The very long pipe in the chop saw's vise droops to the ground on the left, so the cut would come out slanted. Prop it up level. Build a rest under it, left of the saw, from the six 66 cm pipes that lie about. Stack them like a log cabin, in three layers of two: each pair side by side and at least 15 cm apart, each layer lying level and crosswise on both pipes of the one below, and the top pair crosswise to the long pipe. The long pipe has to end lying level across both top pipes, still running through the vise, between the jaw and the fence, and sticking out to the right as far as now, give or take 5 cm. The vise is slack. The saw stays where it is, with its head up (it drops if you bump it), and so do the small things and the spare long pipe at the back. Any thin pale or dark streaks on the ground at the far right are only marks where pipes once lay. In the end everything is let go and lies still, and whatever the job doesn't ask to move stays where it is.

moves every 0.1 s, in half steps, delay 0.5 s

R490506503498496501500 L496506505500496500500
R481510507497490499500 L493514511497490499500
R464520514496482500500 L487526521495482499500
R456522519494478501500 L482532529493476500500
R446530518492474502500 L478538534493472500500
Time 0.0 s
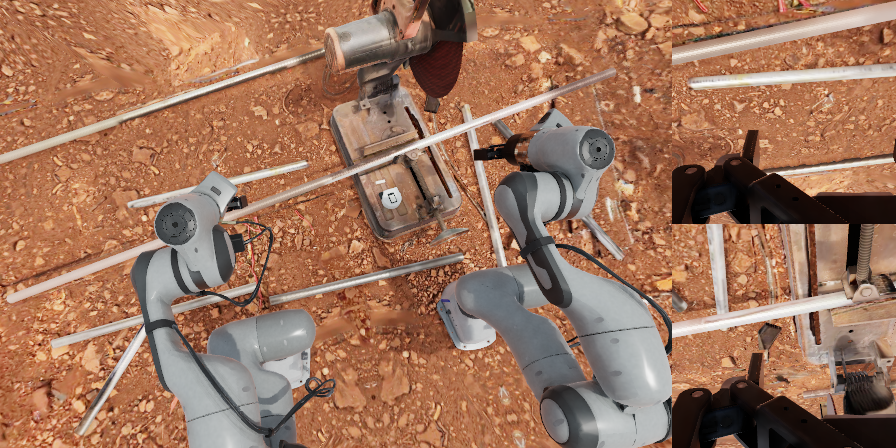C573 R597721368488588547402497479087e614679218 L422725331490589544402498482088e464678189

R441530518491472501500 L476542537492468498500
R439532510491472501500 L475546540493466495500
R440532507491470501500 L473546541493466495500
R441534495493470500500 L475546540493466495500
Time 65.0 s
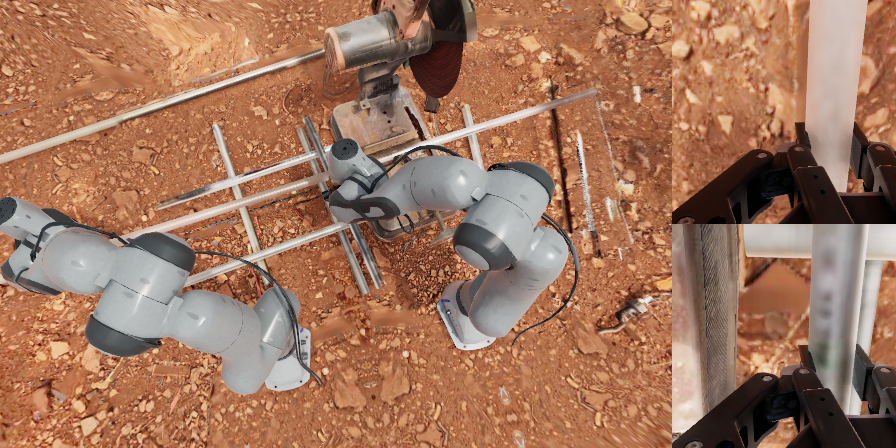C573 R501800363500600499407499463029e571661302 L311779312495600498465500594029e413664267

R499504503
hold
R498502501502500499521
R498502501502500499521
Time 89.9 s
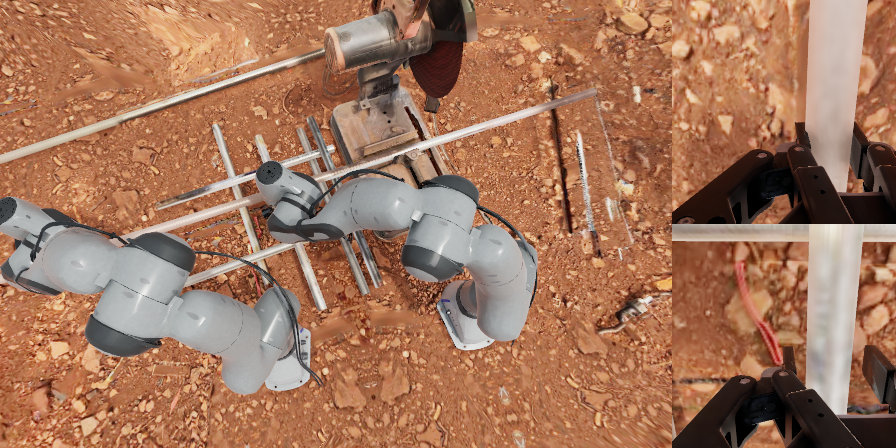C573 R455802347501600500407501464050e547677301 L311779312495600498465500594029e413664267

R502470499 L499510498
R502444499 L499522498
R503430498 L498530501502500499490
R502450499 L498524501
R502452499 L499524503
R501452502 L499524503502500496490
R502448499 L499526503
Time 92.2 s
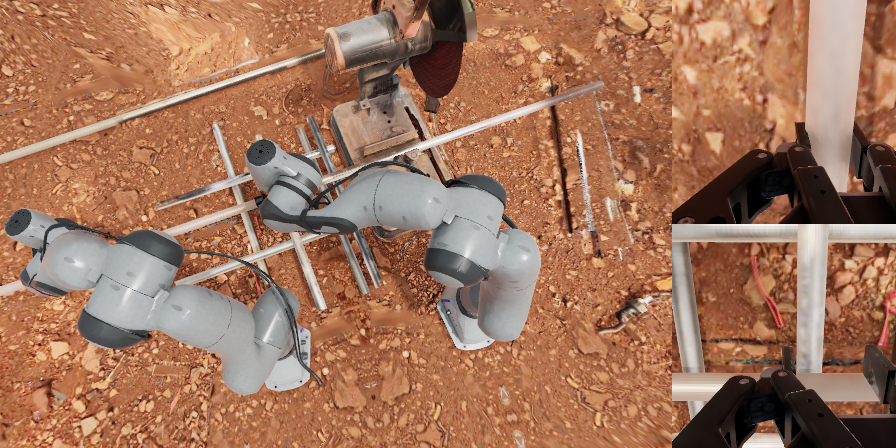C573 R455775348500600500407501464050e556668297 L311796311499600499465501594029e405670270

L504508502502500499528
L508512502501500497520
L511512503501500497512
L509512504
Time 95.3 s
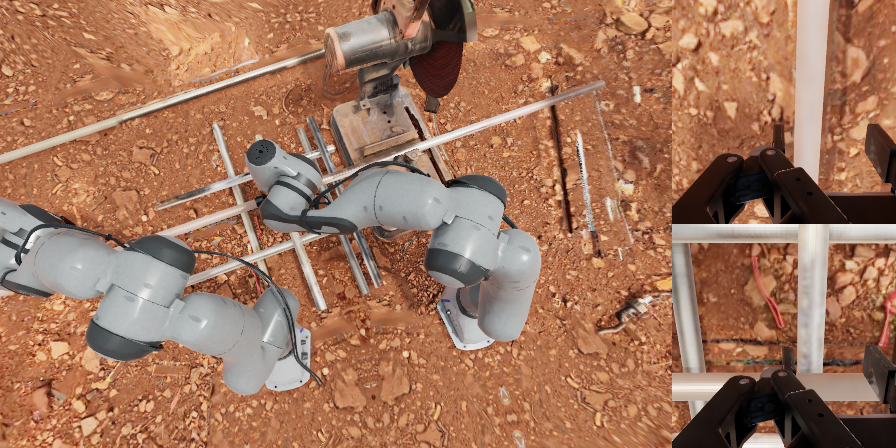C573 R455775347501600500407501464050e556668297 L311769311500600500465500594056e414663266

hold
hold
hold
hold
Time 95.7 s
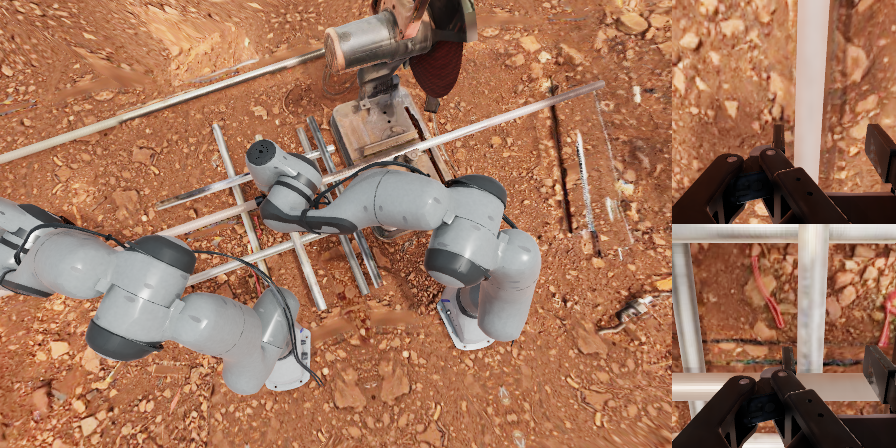C573 R455775347501600500407501464050e556668297 L311769311500600500465500594056e414663266

hold
hold
hold
hold
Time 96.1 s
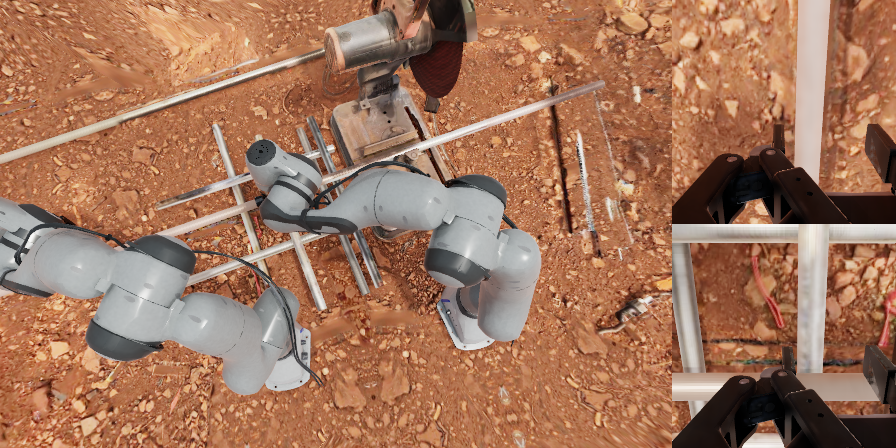C573 R455775347501600500407501464050e556668297 L311770312500600500465500594056e414663266

hold
hold
hold
hold
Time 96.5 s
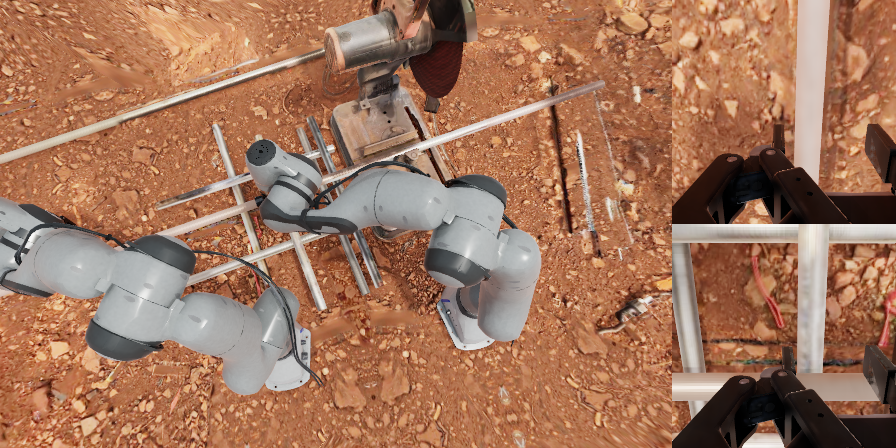C573 R455775347501600500407501464050e556668297 L311770312500600500465500594056e414663266

done
